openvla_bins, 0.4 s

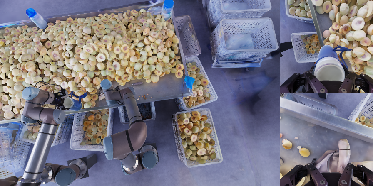R -243 4 1353, 0 22 98, -89 44 -10, 75. L -521 73 1084, 26 24 94, 11 -97 22, 83. Camera 1354, 0 -22 -98

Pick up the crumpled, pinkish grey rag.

128 129 134 128 128 128 214 128 128 128 128 128 128 124
